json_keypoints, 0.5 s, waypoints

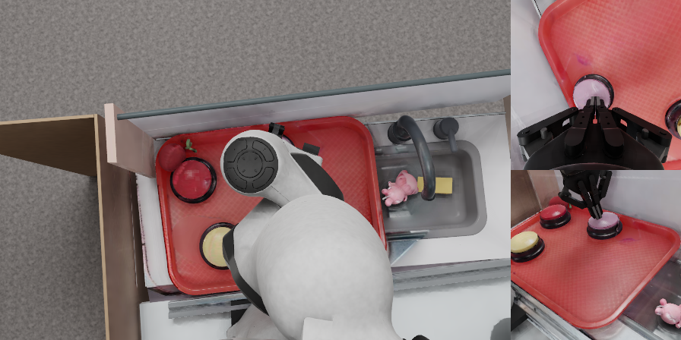R 315 1 123, 13 -10 -99, -93 33 -15, 1. Camera 208 23 1112, 9 1 -100, -4 -100 -1
{"arm": {"points": [300.1, 12.6, 241.1, 325.3, -2.6, 124.3, 305.4, 4.4, 121.0]}}

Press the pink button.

{"arm": {"points": [290.3, 21.8, 260.5, 318.4, -5.7, 146.7, 300.3, 1.7, 142.2]}}
